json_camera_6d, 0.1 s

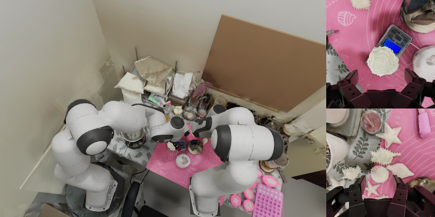R 286 156 1272, -2 46 89, -11 88 -46, 50. L 56 218 1201, -4 46 89, 59 72 -35, 85. Camera 1244, 2 -46 -89
{"right": {"position": [0.286, 0.156, 1.272], "rotation": [0.994, 0.106, -0.030, -0.108, 0.880, -0.462], "gripper": 0.050}, "left": {"position": [0.056, 0.218, 1.201], "rotation": [0.803, -0.515, 0.299, 0.594, 0.724, -0.350], "gripper": 0.085}}

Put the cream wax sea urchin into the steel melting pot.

{"right": {"position": [0.287, 0.156, 1.272], "rotation": [0.994, 0.107, -0.030, -0.109, 0.880, -0.462], "gripper": 0.050}, "left": {"position": [0.063, 0.220, 1.207], "rotation": [0.799, -0.524, 0.294, 0.600, 0.716, -0.356], "gripper": 0.085}}
